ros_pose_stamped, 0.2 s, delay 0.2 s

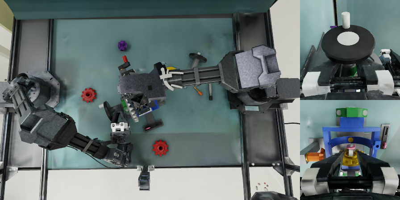R -36 13 142, 6 -14 -99, -93 -38 0, 30. L -73 97 91, 100 8 3, -3 2 100, 21. Camera -161 -10 797, 16 -2 -99, -2 -100 2
right_pose: {position: {x: -0.0361, y: 0.0134, z: 0.1419}, orientation: {x: 0.827, y: -0.557, z: 0.062, w: 0.041}}
right_gripper: {position: 0.0300}
left_pose: {position: {x: -0.0735, y: 0.0973, z: 0.0905}, orientation: {x: 0.467, y: 0.518, z: 0.523, w: 0.489}}
left_gripper: {position: 0.0212}

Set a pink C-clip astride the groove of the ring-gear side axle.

right_pose: {position: {x: -0.0363, y: 0.0132, z: 0.1522}, orientation: {x: 0.830, y: -0.554, z: 0.056, w: 0.035}}
right_gripper: {position: 0.0292}
left_pose: {position: {x: -0.0752, y: 0.1037, z: 0.0907}, orientation: {x: 0.467, y: 0.517, z: 0.524, w: 0.490}}
left_gripper: {position: 0.0181}
